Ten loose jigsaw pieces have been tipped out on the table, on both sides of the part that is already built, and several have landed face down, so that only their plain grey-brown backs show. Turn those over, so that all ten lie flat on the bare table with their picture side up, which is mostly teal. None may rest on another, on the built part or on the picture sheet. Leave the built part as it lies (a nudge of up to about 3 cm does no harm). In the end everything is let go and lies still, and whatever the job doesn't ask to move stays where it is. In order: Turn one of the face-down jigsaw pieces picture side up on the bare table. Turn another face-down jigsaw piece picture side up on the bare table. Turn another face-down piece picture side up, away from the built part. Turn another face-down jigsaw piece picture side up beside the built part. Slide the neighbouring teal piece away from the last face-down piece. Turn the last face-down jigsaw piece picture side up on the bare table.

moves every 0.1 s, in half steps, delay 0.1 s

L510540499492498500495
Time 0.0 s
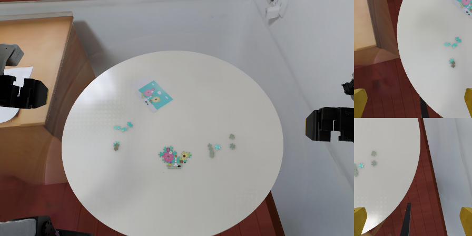C556 R588605313506588546599499489094 L412603334505586551600500490094

L522580501482496501495
L552612501464494502494
L572612506454490503494
L589608511446488501494
L591614507438486501494
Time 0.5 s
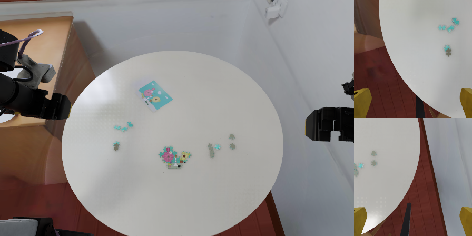C556 R588605313506588546599499489094 L422619335506594533599498487085

L590616495432488504494
L589610487432492506494
L585598487434496506494
L579590484436498506494
L572592498442500505494
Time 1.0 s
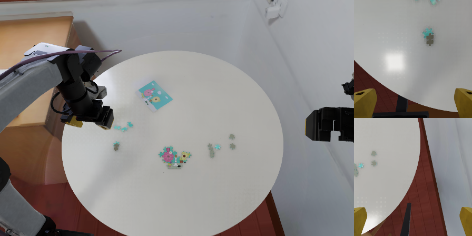C556 R588605313506588546599499489094 L441645338502600492599497488074

L565594508450502505494
L549592511460500504494
L532590504468500504494
L511568487472498506494
L503552480474498505494
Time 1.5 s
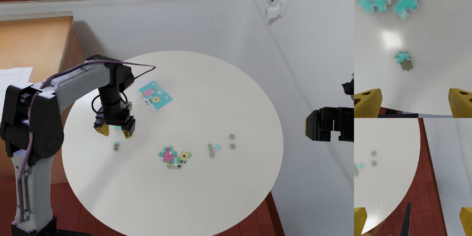C556 R588605313506588546599499489094 L452666342498594467599497486063

L501526478480498505494
L501510480486498503494
L501498484490498503494
L501496484490498501494
L499496482488498503494
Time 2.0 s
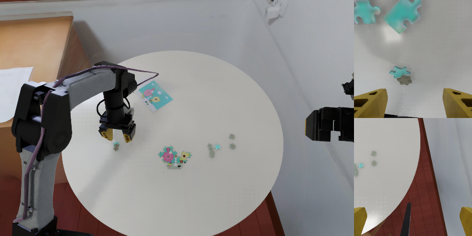C556 R588605313506588546599499489094 L452671342497593463599498486052

L499496482488498503494
L499496482488498503494
L499496482488498503494
L499496482488498503494
L499496482488498503494
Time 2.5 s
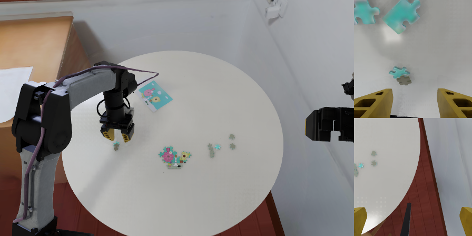C556 R588605313506588546599499489094 L452671342497593462599498486041

L499496482490498503494
L499496486494498502500
L499496490
L500496492
L498496492
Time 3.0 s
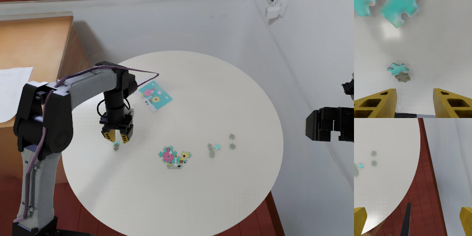C556 R588605313506588546599499489094 L452671341497591460599498487035

L498496492
L498496492
L498496492
L498498492
L500498492
L500498494
L500498494
L500498494
L500498494
L500498494
L495502490496500500500
L493504486494500500500
L489508483492502502500
L487510481490502503500
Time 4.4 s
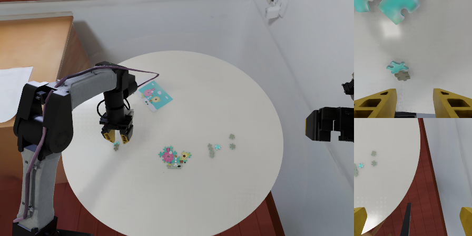C556 R588605313506588546599499489094 L452671340497591459599498488035

L489508485492502502500
L487510483490502503500
L485514481490502503500
L485514481490502503500
L485516481490502503500
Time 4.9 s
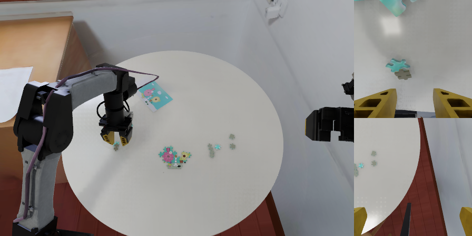C556 R588605313506588546599499489094 L452672338496590456599499488035

L485516483490502501500
L485514485490502501500
L485516485490502501500
L483516485490502501500
L483514485490502501500
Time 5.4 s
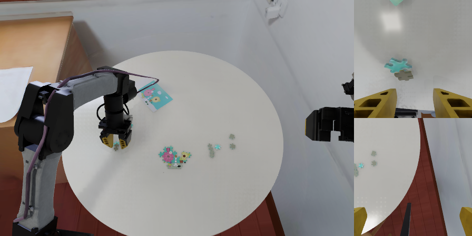C556 R588605313506588546599499489094 L451674336494588453599499487035

L485514489490502501500
L485516491492502500500
L487518489490502501500
L487518489490502501500
L487520489490502503500
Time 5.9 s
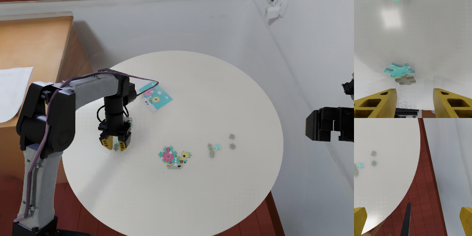C556 R588605313506588546599499489094 L450675335494587451599500487035

L487520489490500503500
L487518489490500503500
L487518489490500503500
L487520489490502503500
L500500500500500500500
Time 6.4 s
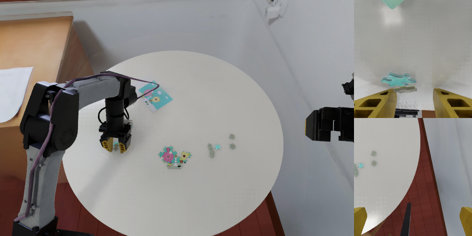C556 R588605313506588546599499489094 L450677334493585448599500487035

L500500500
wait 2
L498492504504500498500
L500482508508500498500
L499476518508500498500
L496472528510500495500
L495472526510500495500
L493478514506500498500
L490484505
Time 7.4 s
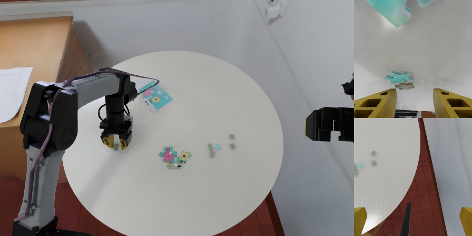C556 R588605313506588546599499489094 L450676337494587451599499487035

L490484503
L490486503
L492486504
L492486504
L492486504
L490486505
L492486504
L492486504
L494486504
L494488504
L494488504
L494488504
L494488504
L494488504
L494488504
L496490504
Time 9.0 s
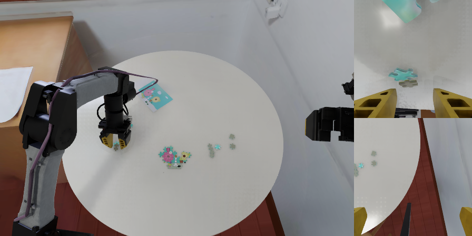C556 R588605313506588546599499489094 L450675337495587450599499488035

L498490502
L500492502
L500496500
hold
hold
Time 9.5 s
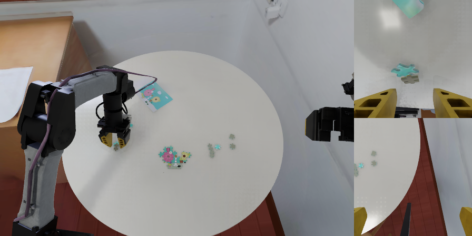C556 R588605313506588546599499489094 L449674337495587451599499487035

L500504498498502502500
L500510496
L500514496496502502500
L500518494494502502500
L500522492492502502500
L500526492492502504500
L499530490490500505500
L499534488488500505500
L497538486486500507500
L497540486486500507500
L497540486486500507500
L497538486486500505500
L497536486486500505500
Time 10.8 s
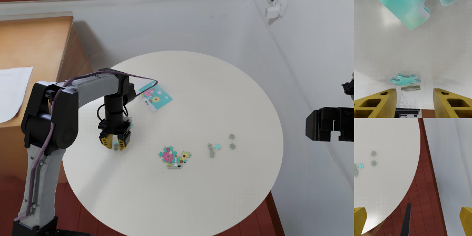C556 R588605313506588546599499489094 L449677336494585448599499487035

L497536486488500507500
L500500500500500500500
hold
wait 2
L500502500500500500474
L500502500500500500474
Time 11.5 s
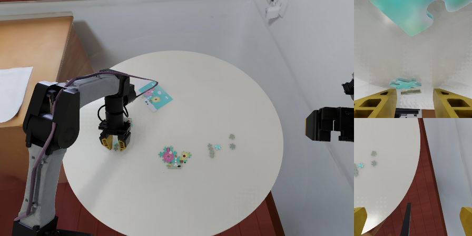C556 R588605313506588546599499489094 L449677336493585447599500487028

L500502500500500500487
L500502500500500500495
L500502500500500500495
L500502500500500500495
L500502500500500500504
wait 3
L500484500506500500507
L500468502512500499500
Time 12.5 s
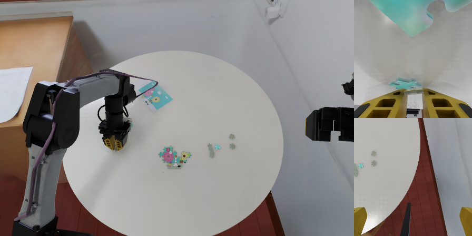C556 R588605313506588546599499489094 L449677336493585447599500487014

L503450510538498496500
L507438520560498495500
L516442535578496494500
L525454561590494491500
L541472582598492491500
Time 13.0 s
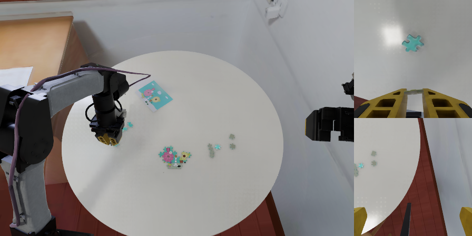C556 R588605313506588546599499489094 L448665336497596472599499487014

L548478597602490488500
L552474609607488486500
L555464615611488484500
L554454609611488482500
L556444605611488478500
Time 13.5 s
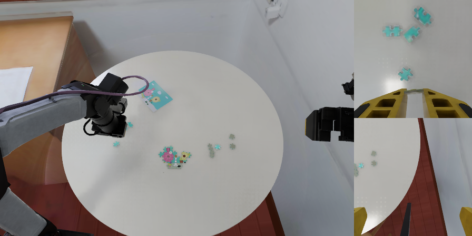C556 R588605313506588546599499489094 L453661345502596527599501488014

L553442589605488478500
L552436577601490476500
L550436565597490477500
L545434558593492475500
L541432550587492475500
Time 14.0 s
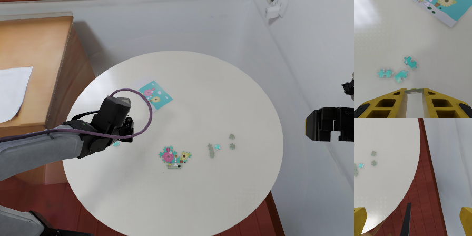C556 R588605313506588546599499489094 L459660351507572569599500489014

L539428546585494475500
L536438538577496476500
L532456528567498478500
L523504513543498488500
L518538501526500495500
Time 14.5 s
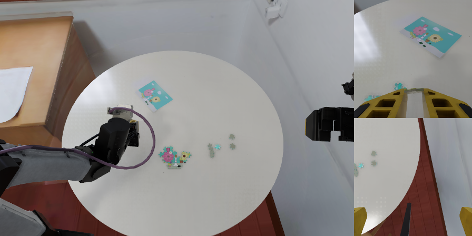C556 R588605313506588546599499489094 L463660355511543590599498489014

L510542501518498497500
L502536502514496497500
L502510498518494491500
L504496492521494487500
L500496472519494489500
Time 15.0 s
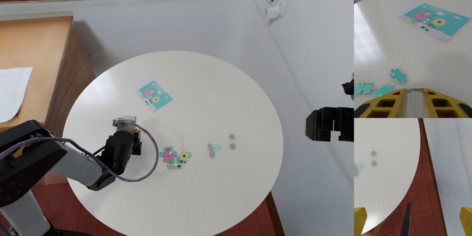C556 R588605313506588546599499489094 L463671353508541591599502490014

L496500456518492491500
L484510435508492500519
L474518421498490506519
R489540513494504502495 L477488445498490504512
R477582523486508503495 L487454475504492498500
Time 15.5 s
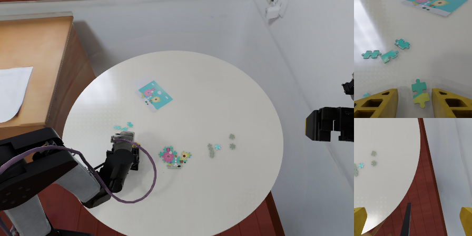C556 R588605313506588546599499489094 L460676341506542591599508490032

R451612547472514508494 L487442491502492498500
R432614568464518508494 L487448489496494502500
R420610581459520510494 L483468481480496509500
R418616575453522511494 L483480475469498512500
R421606562450520509494 L478498463453500515500
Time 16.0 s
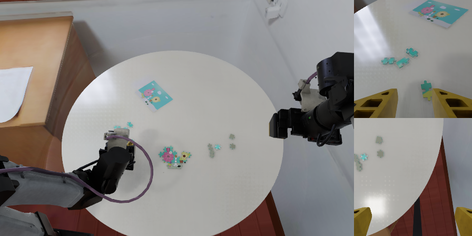C556 R575627323500597523599503487084 L458665338503544590599509492033

R421596555450516509494 L471516452439502515500
R426590542448512509494 L465516446433502512500
R430588530444508509494 L463510442430502508500
R436588532451504511494 L463490444430502504500
R440588537457502510494 L465474446432502500500
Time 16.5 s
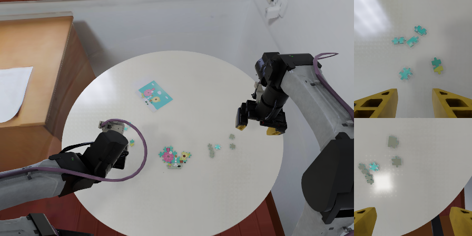C556 R560648338496600495598503482073 L453661332499571571598513488033

R454594539466502508494 L463458450432500496500
R464598540474500505494 L459450452432498496500
R480586507474502503494 L476418507461494490500
R489572483472502502494 L495392562491488484500
R494542472478502501494 L509424560501492488500
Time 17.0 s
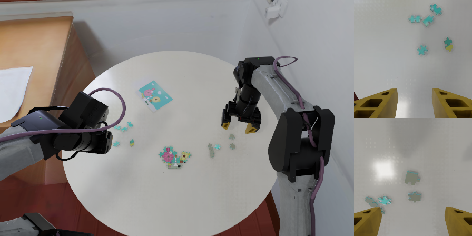C556 R553667349492598480598504481063 L445646331499589545600505491033

R495522474484500501494 L512464535502498492500
R495512476486500501494 L510502507
R495512476486500501494 L510512505
R495512476486500501494 L511508513
R497512476486500501494 L511506515
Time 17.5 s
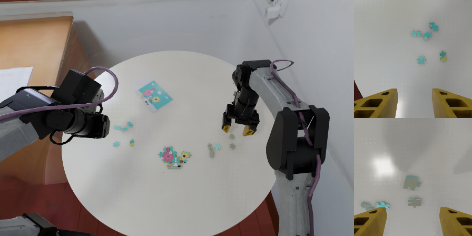C556 R553669349492597478598504481053 L445638335501590544600502494033

R495512476486500501494 L511504517
R495512476486500501494 L511504517
R497512476486500499494 L511504517
R497512476486500499495 L511504517
R497512476486500499500 L511504517
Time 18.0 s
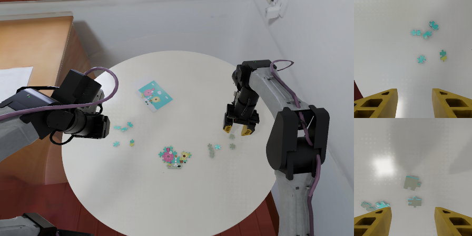C556 R553669349492597478598504481042 L445638335501590544600502494033

R497512476486500499500 L511504517
R497512476486500499500 L511502517
R497510478488500501500 L511504517
R497508482490500501500 L511502517
R497504488494500500500 L511500517506500498500
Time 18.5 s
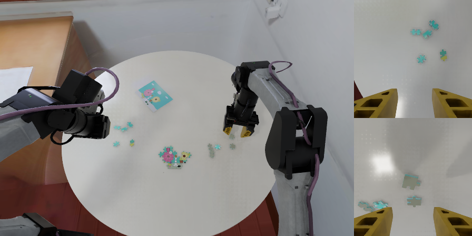C556 R553670347492596475598503481041 L445639335501590543600502494033

R497502490 L511500517506500498500
R497504490 L511500517506500498500
R497504490 L511500517506500498500
R499504490 L511500517506500498500
R499502490 L509498516506500498500
R500502492 L507498510
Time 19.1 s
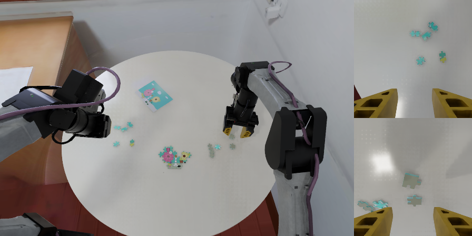C556 R553670347492596474598503481041 L445639336502590544600501494033

R500502492 L504498506
R500502492 L502498504
R500502492
R500502492
R500502492
R500502492
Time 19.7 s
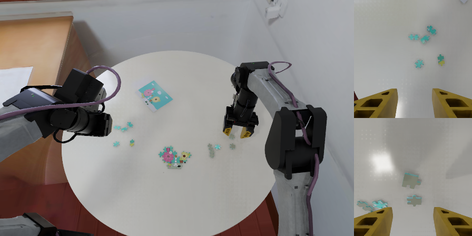C556 R553671346492596474598503481041 L446639337502589545600501494033

R500500494
hold
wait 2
R498502494496500500500
R495504490
R495504490
